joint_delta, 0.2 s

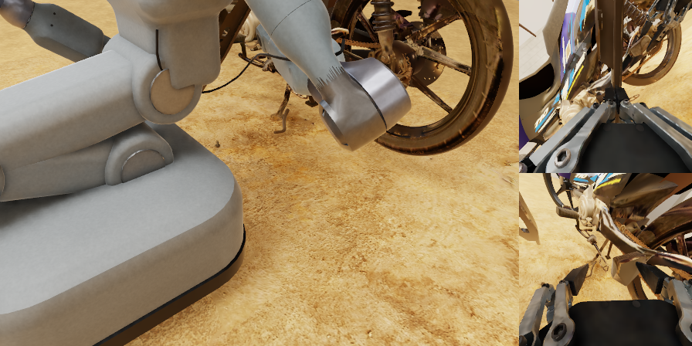R joints -51 43 -29 130 17 -33 15, 384 40 385, 68 60 -42, 73 -56 39, 85. L joints 124 -68 -37 -113 35 -42 -24, 267 225 384, 94 -33 10, -18 -73 -65, 2. Camera -392 -784 767, 51 63 -59, 78 -63 0

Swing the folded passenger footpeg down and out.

R485482500512502508505497 L491484499500537511488498
